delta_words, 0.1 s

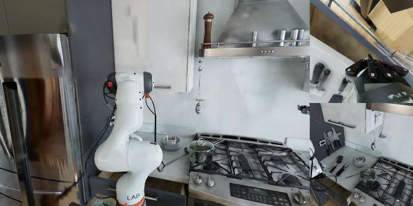R -190 725 974, 1 100 9, -93 4 -36, 0. Camera 713, 0 23 97, 100 0 0

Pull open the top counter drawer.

R left 3 down 38 away 4 tipright 1 close 1
